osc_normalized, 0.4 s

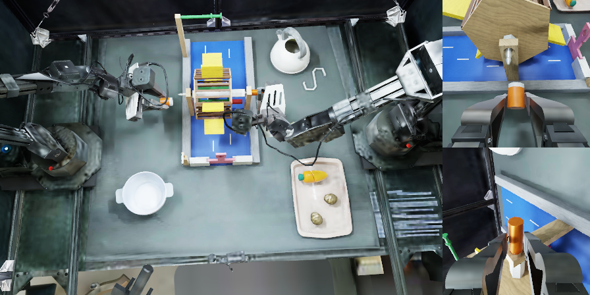R 113 -97 126, 80 25 -55, -57 3 -82, 16. L 119 171 98, -1 -75 -67, -100 3 -3, 21. Camera -316 27 970, 32 -1 -95, -6 -100 -1

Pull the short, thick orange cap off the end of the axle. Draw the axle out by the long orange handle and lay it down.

[0.000, -0.002, 0.000, 0.000, 0.000, 0.000, 0.73, -0.137, 0.001, -0.226, -0.006, 0.001, 0.003, 0.73]
